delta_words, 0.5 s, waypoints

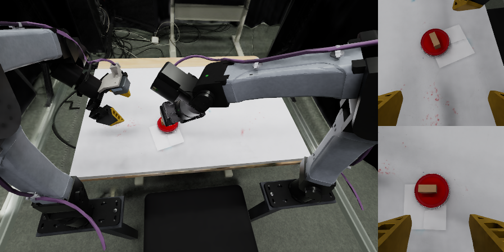R -10 465 358, -23 85 47, 92 3 40, 59. L -177 453 369, 67 75 -1, -1 0 -100, 92. Camera 583, 4 83 56, 100 -5 0

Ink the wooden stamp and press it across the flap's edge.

R right 16 up 14 near 11 tipaway 1 cw 1 tipleft 1 open 1 L right 0 open 1
